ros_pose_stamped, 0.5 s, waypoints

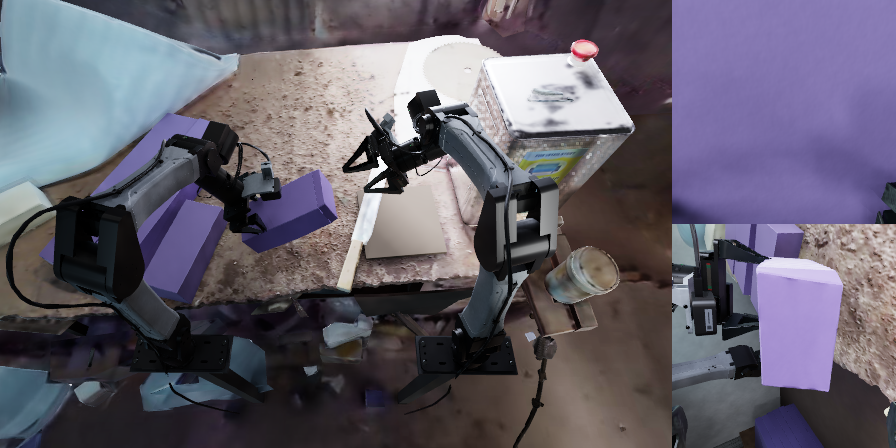R 318 -76 223, -14 87 -48, 10 -47 -88, 98. L 283 140 129, -3 -51 -86, -99 -11 10, 87. Camera -170 -34 885, 49 1 -87, 1 -100 -1
right_pose: {position: {x: 0.3177, y: -0.0763, z: 0.2234}, orientation: {x: -0.858, y: -0.078, z: 0.034, w: 0.507}}
right_gripper: {position: 0.0977}
left_pose: {position: {x: 0.2825, y: 0.1403, z: 0.1293}, orientation: {x: 0.726, y: -0.633, z: 0.163, w: 0.212}}
left_gripper: {position: 0.0872}

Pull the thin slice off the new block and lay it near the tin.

right_pose: {position: {x: 0.3208, y: -0.0712, z: 0.2148}, orientation: {x: -0.855, y: -0.071, z: 0.045, w: 0.512}}
right_gripper: {position: 0.0982}
left_pose: {position: {x: 0.2861, y: 0.1365, z: 0.1346}, orientation: {x: 0.716, y: -0.637, z: 0.186, w: 0.217}}
left_gripper: {position: 0.0467}
